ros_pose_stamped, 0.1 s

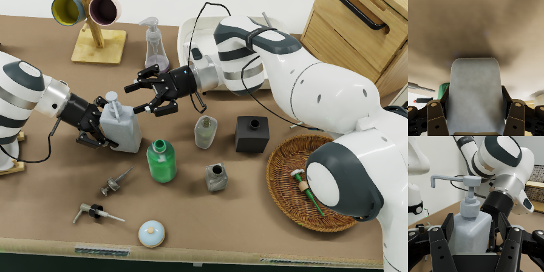R 502 175 169, -46 89 -4, 89 46 7, 63. L 473 224 44, -12 -76 -63, 99 -16 0, 62. Camera -3 1 851, 52 -1 -86, 4 -100 4
right_pose: {position: {x: 0.5019, y: 0.1749, z: 0.1694}, orientation: {x: -0.354, y: -0.628, z: -0.382, w: 0.578}}
right_gripper: {position: 0.0633}
left_pose: {position: {x: 0.4727, y: 0.2242, z: 0.0440}, orientation: {x: 0.689, y: 0.585, z: -0.325, w: 0.279}}
left_gripper: {position: 0.0621}

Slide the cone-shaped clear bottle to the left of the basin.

right_pose: {position: {x: 0.4939, y: 0.1688, z: 0.1981}, orientation: {x: -0.374, y: -0.699, z: -0.313, w: 0.523}}
right_gripper: {position: 0.0685}
left_pose: {position: {x: 0.4727, y: 0.2240, z: 0.0440}, orientation: {x: 0.689, y: 0.584, z: -0.326, w: 0.279}}
left_gripper: {position: 0.0221}
